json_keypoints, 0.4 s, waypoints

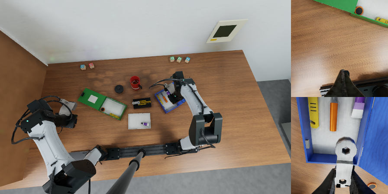R 305 -238 109, 0 -1 -100, 47 -88 1, 20. L 200 362 214, 20 -4 -98, -20 -98 0, 0. Camera 55 -27 896, 34 -2 -94, -8 -100 -1
{"right": {"points": [304.9, -236.6, 228.8, 295.9, -219.9, 108.7, 314.8, -255.1, 109.0]}, "left": {"points": [176.3, 366.8, 331.2, 198.5, 352.0, 213.7, 202.5, 371.6, 213.7]}}

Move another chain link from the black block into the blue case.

{"right": {"points": [303.0, -242.0, 204.4, 296.1, -226.5, 84.4, 310.0, -257.3, 84.3]}, "left": {"points": [176.2, 366.7, 331.3, 198.4, 352.0, 213.9, 202.4, 371.6, 213.9]}}
